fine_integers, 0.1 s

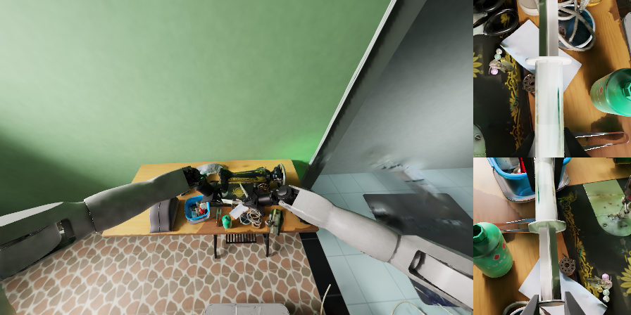R 524 18 112, 15 80 -58, 98 -18 1, 16. L 539 137 107, -6 -56 -83, -99 13 -1, 18. Base. Camera 156 61 788, 71 0 -70, 0 -100 0
52361,1787,11206,-18228,-15234,-9451,1618,53917,13693,10715,17467,-19895,5445,1761,0,0,0

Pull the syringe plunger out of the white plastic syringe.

52197,1154,10963,-18239,-15247,-9379,0,54022,13847,10890,17485,-19871,5451,0,0,0,-1
